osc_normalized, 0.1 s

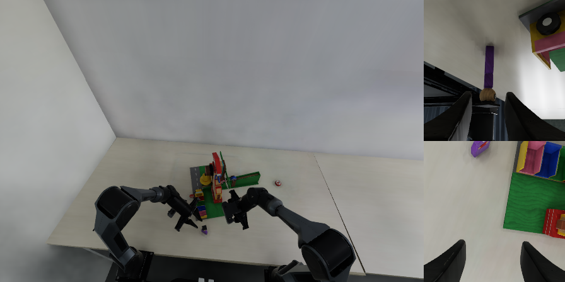R 213 -93 118, 4 32 -95, 90 39 17, 49. L 169 57 75, -29 -65 -70, 91 -42 1, 30. Camera -93 -7 906, 69 4 -72, 10 -99 3

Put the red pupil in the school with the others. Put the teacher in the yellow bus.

[0.054, -0.076, -0.002, -0.054, -0.036, 0.001, 0.01, 0.000, 0.000, 0.000, 0.000, 0.000, 0.000, 0.41]
